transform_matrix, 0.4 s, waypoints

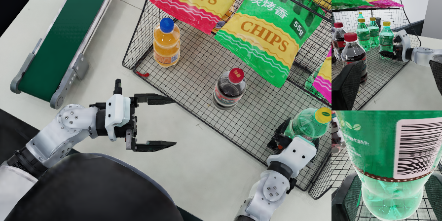R 385 -204 38, 98 -10 -15, -10 -100 0, 62. L 224 42 168, 50 -87 0, -87 -50 2, 74. Camera 78 -31 741, 27 15 -95, 49 -87 0
right matrix: 0.153 -0.099 0.983 0.385 -0.020 -0.995 -0.097 -0.204 0.988 -0.005 -0.154 0.038; gripper: 0.062
left matrix: 0.016 -0.868 0.496 0.224 0.008 -0.496 -0.868 0.042 1.000 0.018 -0.001 0.168; gripper: 0.074

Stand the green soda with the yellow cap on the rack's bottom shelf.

right matrix: 0.161 -0.108 0.981 0.383 -0.021 -0.994 -0.106 -0.205 0.987 -0.004 -0.163 0.035; gripper: 0.083
left matrix: 0.019 -0.871 0.490 0.224 -0.002 -0.491 -0.871 0.042 1.000 0.016 -0.011 0.168; gripper: 0.075
